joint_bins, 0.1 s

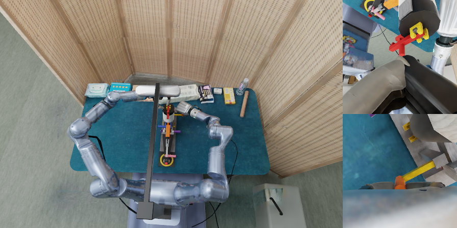R joints 86 -86 146 53 103 50 20, 539 -99 129, 0 1 -100, 50 86 1, 17, tips -9 104 113, -23 116 143, -29 85 92, -45 83 82, -60 78 70. L joints -76 -53 -31 -69 -9 -32 48, 448 13 386, -51 -50 -71, 70 -71 -1, 25, tips -3 94 113, 16 116 143, 19 65 66, 34 65 59, 50 71 53. Camera -83 -48 1322, 46 2 -89, 5 -100 0

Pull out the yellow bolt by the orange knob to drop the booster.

128 128 128 128 128 129 128 0 128 128 128 128 128 128 128 128 128 128 128 128 128 128 128 128 128 128 128 128 128 128 84 128 128 128 128 128 128 128 128 128 128 128 128 128 128 128
